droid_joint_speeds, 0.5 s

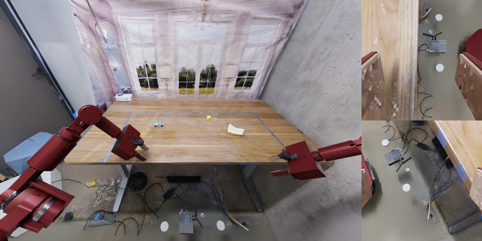R joints 32 32 -28 -76 134 53 -66, 589 -431 86, 24 52 -82, 91 -42 0, 74. L joints -1 86 -53 -61 -69 94 45, 646 166 78, 2 -58 -81, -100 -4 0, 53. Base. Camera 266 -2 569, 80 -1 -60, 1 -100 3

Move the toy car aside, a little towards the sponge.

[0.00, 0.00, 0.00, 0.00, 0.00, 0.00, 0.00, 0.00, 0.00, 0.00, 0.00, 0.00, 0.00, 0.00, 0.00, 0.30, 0.032, 0.006, -0.008]
